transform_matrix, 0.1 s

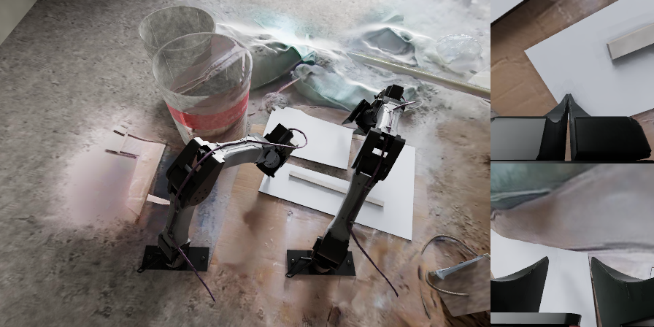R 541 -410 30, 56 22 -80, -39 -78 -49, 58. L 311 -77 26, 30 -29 -91, -69 -72 0, 0. Camera -187 -4 896, 53 2 -85, 3 -100 -1
right matrix: 0.730 -0.394 0.558 0.541 -0.587 -0.780 0.218 -0.410 0.349 -0.487 -0.801 0.030; gripper: 0.058
left matrix: 0.654 -0.694 0.302 0.311 -0.631 -0.720 -0.287 -0.077 0.417 -0.003 -0.909 0.026; gripper: 0.000

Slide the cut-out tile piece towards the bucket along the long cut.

right matrix: 0.745 -0.381 0.548 0.541 -0.585 -0.768 0.261 -0.390 0.321 -0.514 -0.795 0.030; gripper: 0.057
left matrix: 0.648 -0.708 0.281 0.306 -0.644 -0.706 -0.295 -0.081 0.407 0.010 -0.913 0.016
